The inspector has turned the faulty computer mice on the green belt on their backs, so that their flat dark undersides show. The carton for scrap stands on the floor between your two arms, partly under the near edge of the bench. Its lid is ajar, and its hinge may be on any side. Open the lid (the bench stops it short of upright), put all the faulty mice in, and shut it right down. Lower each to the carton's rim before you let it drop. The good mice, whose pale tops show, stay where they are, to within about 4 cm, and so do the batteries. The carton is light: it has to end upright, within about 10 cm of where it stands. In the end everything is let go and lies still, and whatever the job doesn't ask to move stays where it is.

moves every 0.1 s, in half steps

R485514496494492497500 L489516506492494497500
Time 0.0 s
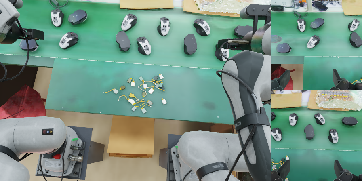C572 R585650341503587548600499495089e563604191 L406654354504589546600500492089e416602205

R471526492489486493500 L480530513483488494500
R435558481474468485500 L455564528466470490500
R407584472463454481500 L433590543452456486500
R384606463457442478500 L414610564442440486500
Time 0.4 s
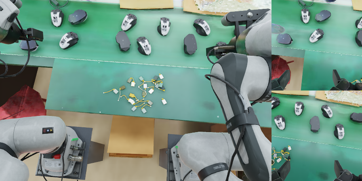C572 R575658337502592538599494510089e567603192 L401663355502594535600495506089e418594215

R375618459453434478500 L402624578436430487500
R372622451451432480500 L394634593438420488500
R372624447451432482500 L389640604440414492500
R371622441454432486500 L385638615453406496500
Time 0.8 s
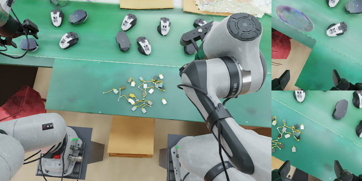C572 R556676330503598517589490544089e576595201 L386682364501600508588495546089e416578248

R370624437456434488500 L382636623464400501500
R373622431458436492500 L379630630480394503500
R375622428461440493500 L379626632490390503500
R377622424465442495500 L386626625499396504500
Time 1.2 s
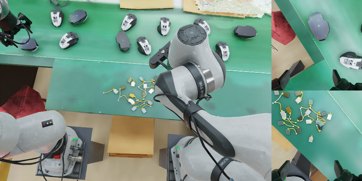C572 R537694318506600498570497571089e579585217 L369701379500600497552502585089e407577282

R378624420469446494500 L393628618503404504500
R381624413473450494500 L411628599504422501500
R384624407477452493500 L425626585504438501500
R389624400481456491500 L448606566504460499500
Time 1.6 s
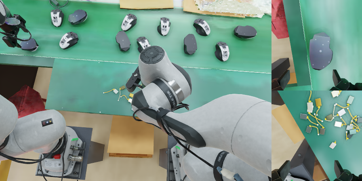C572 R521712304513598488550504587089e573578235 L357720390500600498517502599089e398585302

R393624394483460490500 L465586551504474499500
R392624390487464492500 L479550539504486499500
R390624388489470491500 L486522530504490499500
R386624388491476493500 L489502524504494499500
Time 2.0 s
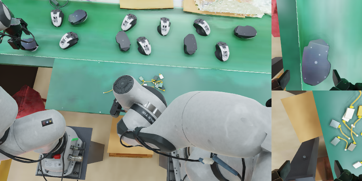C572 R507729287521597487531506595089e559576251 L354730394500600498511502599089e395591310

R384628387495482495500 L493494519504494501500
R391626398504490501500 L494492517504496501500
R400624407511500507500 L494494513
R426602429516510510500 L496494513
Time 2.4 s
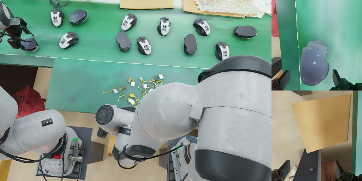C572 R494745272521598493524502597089e540580265 L354729395500600498510502599089e395591311

R447578453518516514500 L496496513
R467548480514514510500 L496496513
R479524497507510507500 L496496513
R483508506505506503500 L496496513
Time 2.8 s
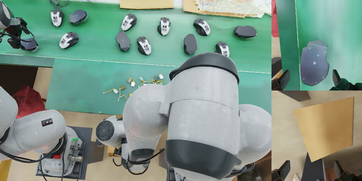C572 R491753266517599497529498596089e530585268 L354729395500600498510502599089e395591311

R483502510503504504500 L496496513
R485500508 L495496511
R487502506 L497498508
R487502506 L499500504
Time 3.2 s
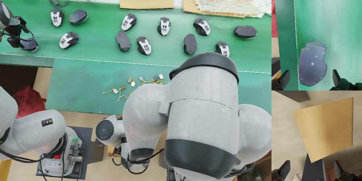C572 R490753267517599497530498596089e530585269 L353729396499600500509500600089e395591311

R487502506
R487502506
R489502506
R489502506
R490502503
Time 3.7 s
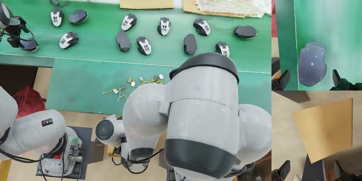C572 R489753267516599497530498595089e530585269 L353729396500600500509500600089e395591311

R490502503
R492502503
R492502503
R492502503
R492502503
R492502503
R494502501
R496502501
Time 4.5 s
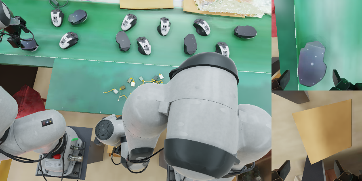C572 R489753268515599498530498595089e529585269 L353729396500600500509500600089e395591311

hold
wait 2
R501524494498500498500 L494514503500496498500
R502548488495500497500 L486528504500492498500
R505594477495498491500 L486542504500492500500
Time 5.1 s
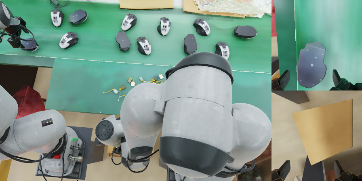C572 R489756267516599497530498595089e525588270 L353730396500600500507500600089e395592312

R506634469494498487500 L488550504
R503656463500498486500 L494552503
R499664460508496487500 L499550504
R493650465521496489500 L499544504
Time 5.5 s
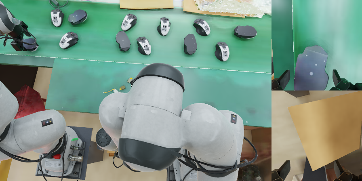C572 R491775262522598499529495596089e508602268 L351738396500600500505500600089e393595316

R486630470533494493500 L501540504
R483610482536494497500 L501528504500500500460
R484598490535494501500 L501516504500500500460
R490588501527496502500 L503506506500500498460
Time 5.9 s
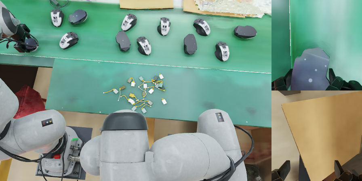C572 R490791258524596516525478594089e494618247 L351742396499600499505501600074e392598318

R497582510518500502500 L503502506502500498470
R502576516512502500500 L503504504500500498472
R504570518506504501500 L502504502500502500472
R504562516 L504484501500502500472
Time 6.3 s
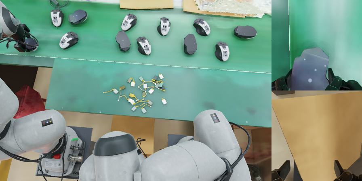C572 R491801260524594523523472593089e490629237 L351743397500600500504500600073e392598318

R504556514 L504466499
R504534518 L505430495
R505516522 L509398489
R503496522502502500500 L518370471
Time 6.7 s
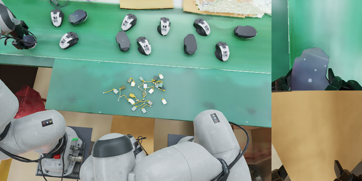C572 R492807264523594524524471593089e488635237 L351736399499600501505499600073e393595316

R503480522 L528356456
R503466522503500495500 L533378443
R503452524505498493500 L535406433
R508436527507498489500 L528444438
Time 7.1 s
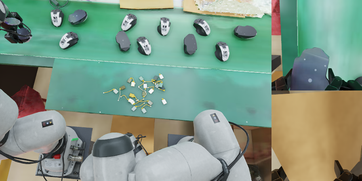C572 R492805266524594525524469592089e489634237 L354720396500600502505498600073e397588306

R510422529508496487500 L519470449
R511404533508494485500 L513486460
R513394537510492483500 L508490467494500501490
R516378546513492480500 L506490471
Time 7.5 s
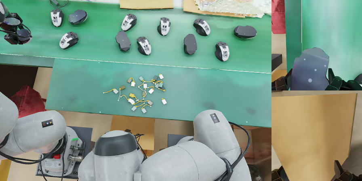C572 R491797272528591531520463591089e491627238 L355718394501600502504498600073e399586304

R518368554515490478500 L504488473
R520358560519490473486 L505488475
R521354562520490471486 L505488475
R523362562522490469469 L505488477
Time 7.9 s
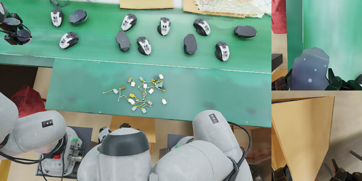C572 R491780282536583543511450586076e497615238 L356718393500600502504498600073e399585303

R524372559522488469479 L503488479
R518378528515492476479 L503490481
R512380500507494481487 L502490484
R504374467500496488500 L502492488
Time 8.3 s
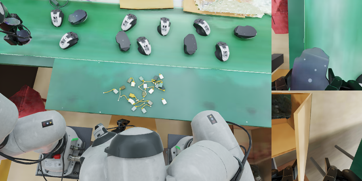C572 R491765288542574552503441581054e504606237 L356718392500600501504499600073e399585302

R499366446497498490500 L502494488
R504380439493498493500 L501494490
R512400438491500493500 L501494490
R524434452491502493500 L501494490
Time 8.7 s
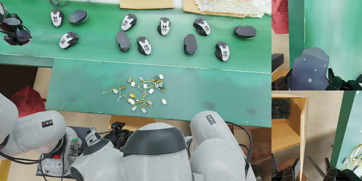C572 R486751282541573555502440580054e512597238 L356718392500600501504499600073e399585302

R532460465491502491500 L501494490
R535476477491504491500 L501494490
R536484481491504491500 L501496492
R534486481493504491500 L501496494
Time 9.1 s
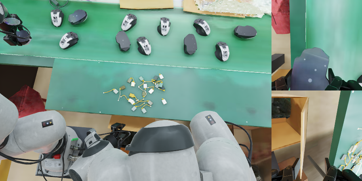C572 R486749281541573554502440580054e515594239 L356717391500600500505500600073e399585302

R530486482491502491500 L501498496
R530486480491502493500
R528486480491502493500
R528486480491502493500
R526484480491502493500
R526484480491502493500
R526484480491502493500
R526484480491502493500
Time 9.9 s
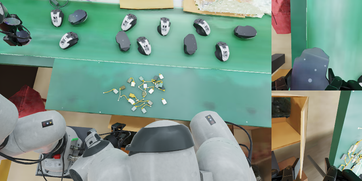C572 R487749281541573554501440580054e515594239 L356717390500600500505500600073e399584301

R526484480491502493500
R524486483493504493500
R517488490495502495500
R509494495
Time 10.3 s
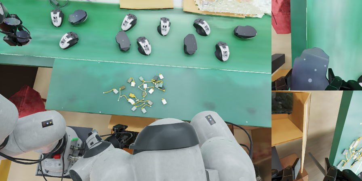C572 R489747278543573552500442581054e517593239 L356717390500600500505500600073e399584301

R506498499
R506500501
R504502501
R504502501
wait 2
R509492507489506510500 L523500491500504500490
R514482512480510519500 L544502482498508500490
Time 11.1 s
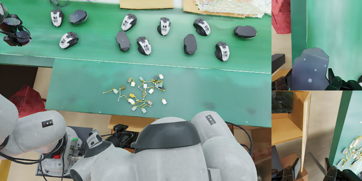C572 R490747279543574551501443582054e519591242 L357717390500600499505501600073e400584300

R530462530459522540500 L595502459498516502490
R543442549443532556500 L637502443497524505490
R564426584435550568507 L668502427499530504490
R579416606431564572507 L681500419501534504490
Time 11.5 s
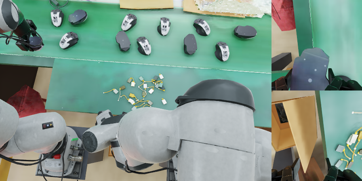C572 R496741289532592524528467590059e536581256 L376718382499600494518506598073e405581294

R584426626446574564511 L680498411503538504490
R575440635463578552506 L673498406503540504490
R563462647484578532512 L668496402503544504490
R553482662500578516507 L666496402502548502490
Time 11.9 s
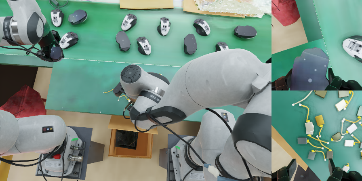C572 R509732310511599495568496573072e561576268 L403719367496600491538509592073e412577282

R557494678510574503512 L666496400502552502490
R563500695517568494506 L664496399502554500490
R578498703519560489510 L663496395499560496490
R593496707519554489500 L663496391499562494490
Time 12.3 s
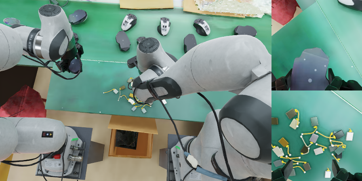C572 R519729333506600495589496544083e559577271 L428719352492599491562512578073e417575270

R608488701517544490507 L660496385497570490490
R620482698513534492500 L657494380494574489490
R631472686511524494500 L652492372492580487490
R639466675508516497500 L649490368490586487490
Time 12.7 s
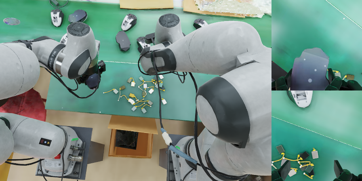C572 R535726358505600499596496527088e553579276 L452720333491599490586512549073e418575260

R646462664504508497500 L644494361490592485490
R649460657502502500500 L642500357490594483490
R646472652500498500500 L635512352490596483490
R642486650500496500500 L629522349489598481490
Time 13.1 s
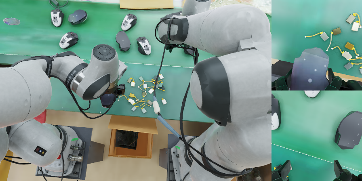C572 R557718378499600501597500523088e552582283 L472720311491599489599509504073e416576255

R626520636 L620542346489598479490
R614552626497496496500 L616560345489596477490
R580576596497496492500 L600588345489592477490
R552588574497496492500 L588606345489588477490
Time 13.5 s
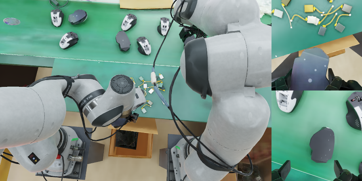C572 R573721392497600501597503524088e550588295 L487727288494599490590501457073e420576258

R527572551497496492500 L566630348491582479490
R513548539497496492500 L550646350491576479490
R509526535499498494500 L531664360494568483490
R508512531 L519678370494564485490
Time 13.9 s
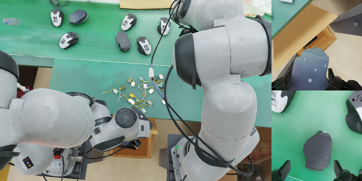C572 R574728394498600499597502525088e548593302 L493745267500600490566493425073e441580268

R510508527 L506694396501564490490
R509510523 L501706421507564493490
R509512521 L500714456514562500490
R509512519 L501716480521562503490
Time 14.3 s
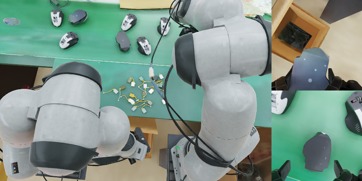C572 R574727395498600500597502525088e548593302 L490769254499600493540494409073e471600268

R509512519 L503708508525560505490
R509512519 L506698525527558504490
R509512519 L505684540527554506490
R509512519 L505672548527550508490
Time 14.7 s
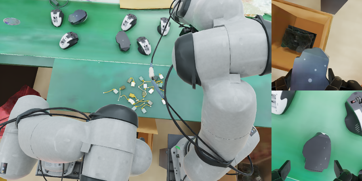C572 R574727396498600500597502525088e548593302 L488794254493600504515505401073e487624252

R506512517 L505656554527546508490
R506510513 L502646556526544511490
R503508510 L500632557524540513490
R503504506 L500622559522536515490
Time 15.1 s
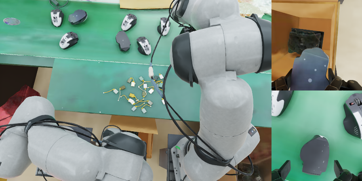C572 R575729397500600499597500525088e547595304 L487812260489598517495516401073e489642238

L501606554520530513490
L503592550518526512490
L505566538513520506490
L506544529508514503490
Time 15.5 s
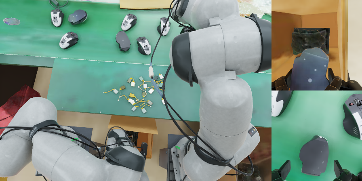C572 R575729398500600499597500525088e547595304 L487823264486596525484523404073e487654231

L505526524504510501490
L503516520504508501490
L503512520502506502490
L500510518502506502490
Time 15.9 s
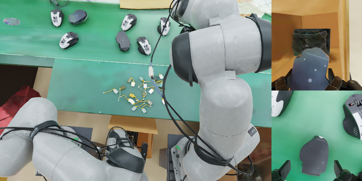C572 R575729398500600499597500525088e547595304 L487824265486596526483523404073e487656230

L498512518502506502490
L498512518502506502490
L498512518502506502490
L498512518502506502490
L498512518502504502490
L498510514
L499508510
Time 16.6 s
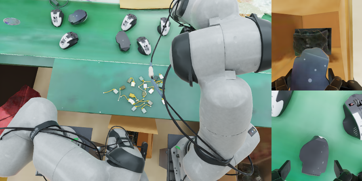C572 R575729398500600499597500525088e547595304 L487825266486595526481523405073e487657230

L501506506
L501504504
L501504504
L501504504
L501504506
L499504506
L499504506
L499504504
L499504504
L499502504
L499502504
R502514498 L499504504502500500517
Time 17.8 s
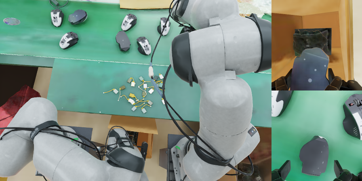C572 R575729398500600499597500525088e547595304 L487825266486595526481524405073e487657230

R503530495502498500500 L499506504502500500517
R503542495 L501504504502500500517
R506550497 L501502504502500500509
R508552501 L503482494498502500500
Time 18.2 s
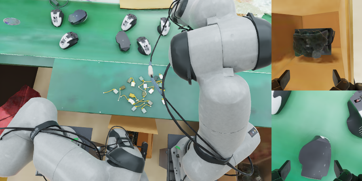C572 R575734397499600499597502526088e546597306 L487825266486595526481523405089e487656231

R508552503 L506462483494504501500
R507546505 L511410460486508500500
R507542505 L514362442478512499500
R505528507503500495460 L513318434471514498500
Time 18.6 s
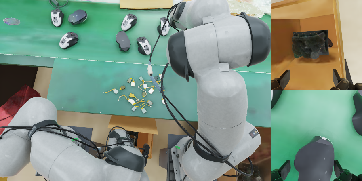C572 R575741396499600498597502526087e546600310 L490817262488597522476519405089e487647233

R505516509504500497460 L514288438467516498500
R506508511504500497460 L510272458469516496500
R506502511506500497469 L505266475469516496500
R505504509504500497472 L496266503473516498500
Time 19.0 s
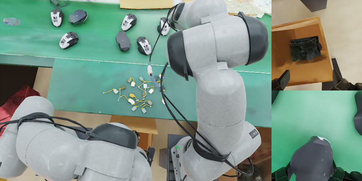C572 R575743396499600498597501526073e546601311 L496790255492599509469506405089e482618245

R505504507504500497472 L493268521478516499500
R505484507504500497472 L489276550482516498500
R505466507 L487284568485514496500
R502430502 L479300596487508496500
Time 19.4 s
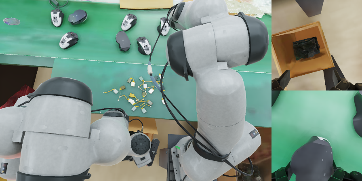C572 R575742397499600499597501526073e546601310 L498761263493600501463498407089e462592261

R501398494 L471316615491502493500
R493370475 L460342637493494495500
R482356456 L450364648495486495500
R476378443 L441390659497478496500
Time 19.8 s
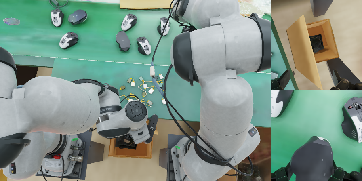C572 R575726398501600500596499527073e548594303 L495739285494600497468495405089e436578270

R472408431 L438410666497474496500
R479446436 L434434668498468498500
R487474447 L433450671500464498500
R495490460 L433466675500460500500
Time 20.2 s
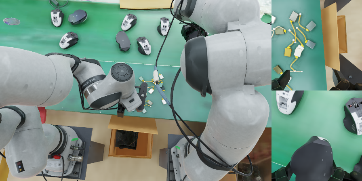C572 R572718394499600500596501527073e551588295 L485729311496600495486495401089e422576274

R500494468 L436474678500458502500
R500494474 L436482680501458504500
R499492478 L434488683501460504500
R499492478 L431492685501462506500
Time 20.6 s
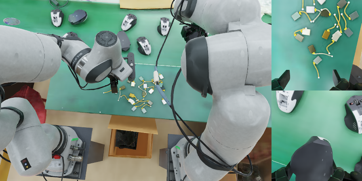C572 R572718393499600500596501527073e551588295 L475725338498600495508496400089e420576278

R499492478 L429496685501464506500
R499492478 L428496683499466506500
R499492478 L428496683499466504500
R499492480 L424496682499470504500
